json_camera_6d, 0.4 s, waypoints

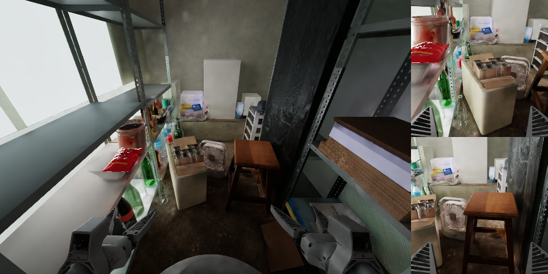R 280 232 482, 0 -16 99, 100 3 0, 119. L -227 241 486, 2 -15 99, 100 2 -2, 119. Base. Camera 621, 0 -86 -50
{"right": {"position": [0.280, 0.232, 0.482], "rotation": [0.026, -0.986, -0.163, 1.000, 0.025, 0.005], "gripper": 0.119}, "left": {"position": [-0.227, 0.241, 0.486], "rotation": [0.015, -0.989, -0.146, 1.000, 0.018, -0.020], "gripper": 0.119}, "base": [0.000, 0.000, 0.000]}

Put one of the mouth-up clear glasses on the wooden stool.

{"right": {"position": [0.280, 0.232, 0.482], "rotation": [0.026, -0.986, -0.163, 1.000, 0.025, 0.005], "gripper": 0.119}, "left": {"position": [-0.227, 0.241, 0.486], "rotation": [0.015, -0.989, -0.147, 1.000, 0.018, -0.020], "gripper": 0.119}, "base": [0.020, -0.001, -0.005]}
